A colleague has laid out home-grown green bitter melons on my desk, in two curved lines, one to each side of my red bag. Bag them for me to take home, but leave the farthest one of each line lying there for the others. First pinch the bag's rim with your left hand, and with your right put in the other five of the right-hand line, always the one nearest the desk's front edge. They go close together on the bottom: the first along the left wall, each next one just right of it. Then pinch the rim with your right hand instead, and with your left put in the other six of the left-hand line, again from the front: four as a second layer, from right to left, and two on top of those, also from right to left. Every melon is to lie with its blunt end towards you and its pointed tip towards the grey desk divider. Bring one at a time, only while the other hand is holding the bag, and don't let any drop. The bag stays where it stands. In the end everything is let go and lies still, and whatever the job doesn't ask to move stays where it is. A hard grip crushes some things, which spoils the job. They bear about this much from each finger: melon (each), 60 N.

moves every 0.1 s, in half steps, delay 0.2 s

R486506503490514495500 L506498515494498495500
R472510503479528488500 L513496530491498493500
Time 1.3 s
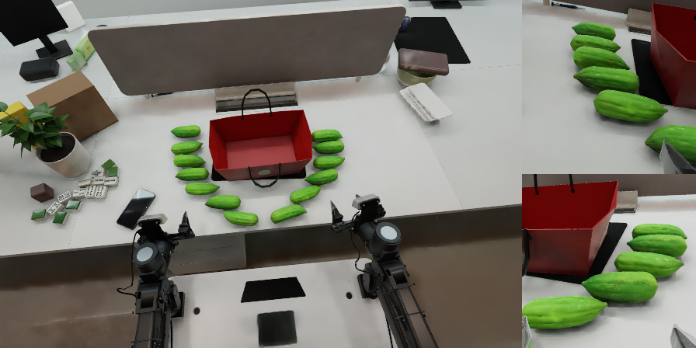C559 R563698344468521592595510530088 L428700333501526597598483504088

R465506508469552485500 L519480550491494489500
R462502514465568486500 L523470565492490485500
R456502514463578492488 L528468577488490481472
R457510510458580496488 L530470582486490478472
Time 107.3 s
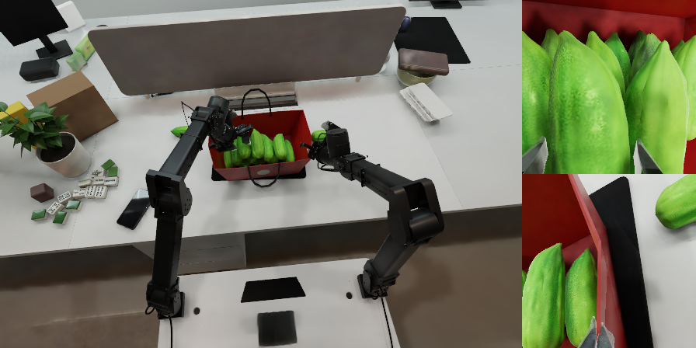C559 R541704397466565569585553492003 L482702400543587524588454509054

L496502498
L488484495
L479466492
L462432480504498502509
L449406470506500503509
L446414456517498508505
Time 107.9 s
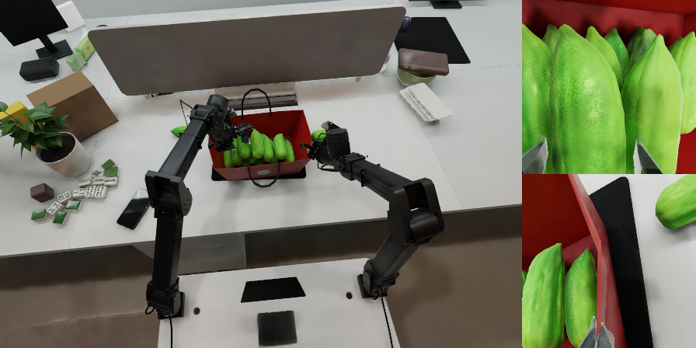C559 R541704397466565569585553492003 L481698398543587523588454510055

L454446443523496514500
L459472427542492522500
L461484415558492526500
R500500498500500500518 L456474419566492527507
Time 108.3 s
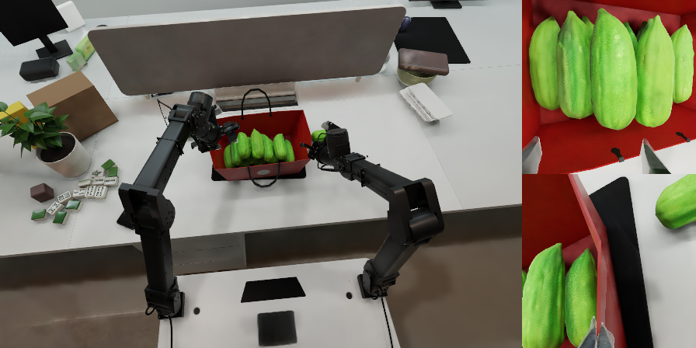C559 R541704397466565569585553492003 L470686387536587533591459508062

R500500500500500500518 L453464429568494525507
R511488487498498496513 L460468443556496520505
R525486468493498493500 L468474456545496515500
R540476440498488478509 L484486482525498509500
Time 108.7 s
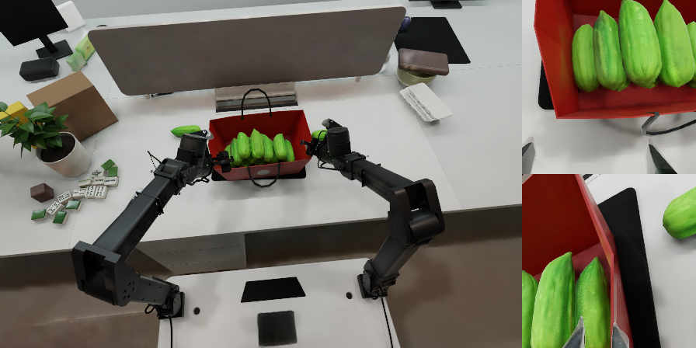C559 R541701398465562571583555493019 L462683368522574563596473499068

R549480417502476464508 L492490499512498505500
R554482403505468454526 L497496508506500503500
R555482399507464452522 L497498506
R545490412506468458533 L498498504
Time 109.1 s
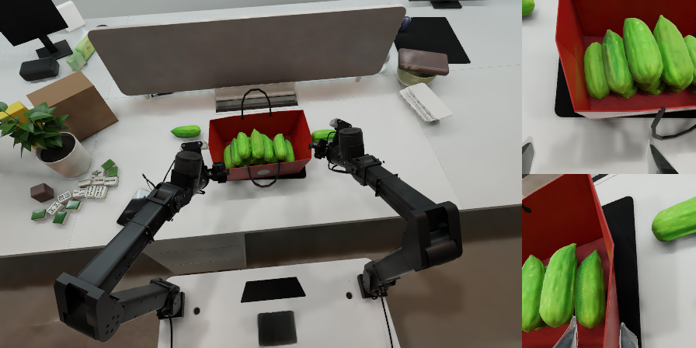C559 R548691389467561572590544503032 L460680364518566573597477496069

R536500427504472466523 L498498504
R519518454496482479512 L496500504
R507524475493490489500
R504528484491496493500
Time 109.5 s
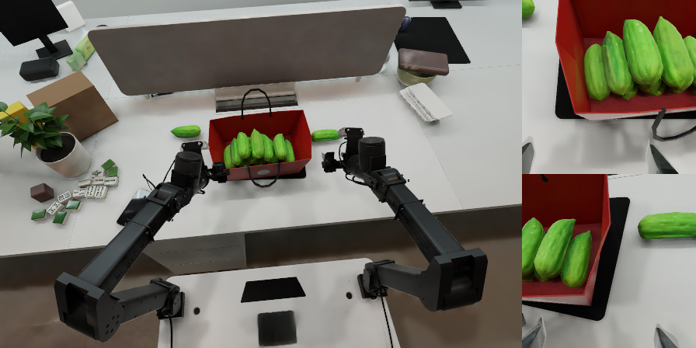C559 R555684376468561572595524522069 L460680364518565574597478495069

R503526486490498495500
R503524488490500495500
R503524488490500497500
R503520490492500497500
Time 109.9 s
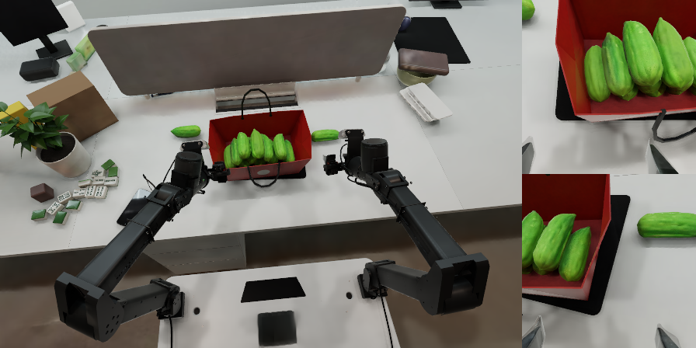C559 R556685375468562572595521524070 L460680364518565574597478495069

R501514494
R500506498
hold
hold
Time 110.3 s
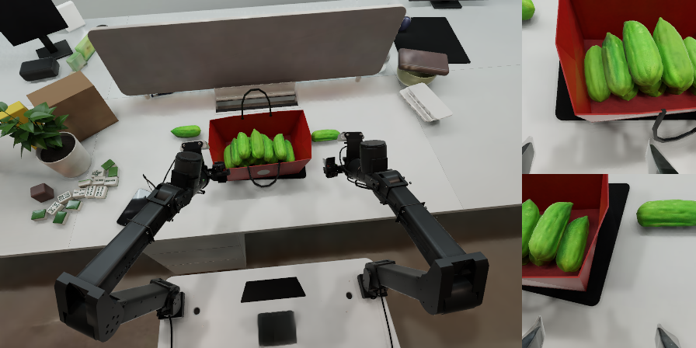C559 R556687373468564569595521524070 L460680364518565574597478495069

hold
hold
hold
hold
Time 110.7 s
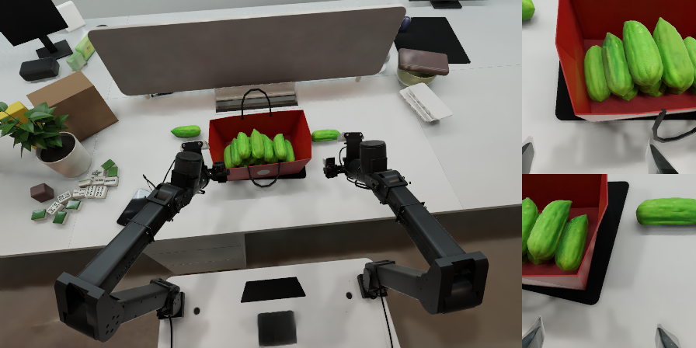C559 R556687373468565569595521524070 L460680364518565574597478495069

hold
hold
hold
hold
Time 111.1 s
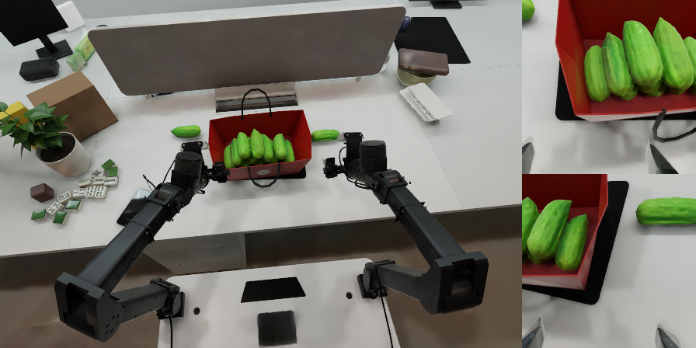C559 R556687373468565569595521524070 L460680364518565574597478495069

hold
hold
hold
hold
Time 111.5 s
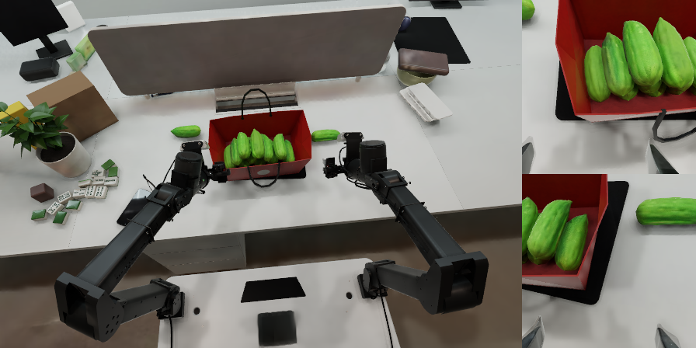C559 R556687373468565569595521524070 L460680364518565574597478495069

done
